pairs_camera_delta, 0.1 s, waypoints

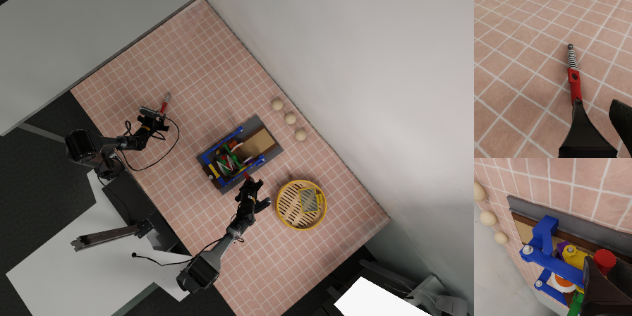R 55 100 1306, 8 -52 85, -71 57 42, 18. L -352 -198 1399, 25 -62 74, 93 36 -2, 31. Camera 1400, 0 -14 -99

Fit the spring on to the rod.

R: position x=+0 y=+0 z=+0 rotation rx=+0.0 ry=+0.2 rz=+0.3 grip=-18 | L: position x=-10 y=+0 z=+0 rotation rx=+0.5 ry=-0.7 rz=-1.2 grip=+1
